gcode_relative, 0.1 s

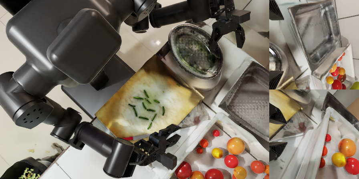R 447 56 47, 29 76 -58, 61 -61 -50, 40. L 376 449 132, 76 -30 -58, -36 -93 0, 103. Camera 284 -56 1014, -12 12 -99, 72 69 0

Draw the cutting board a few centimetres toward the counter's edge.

T1 G91 G1 X0.7 Y-1.9 Z-3.7 A-0.3 B0.0 C-0.1 S39.6
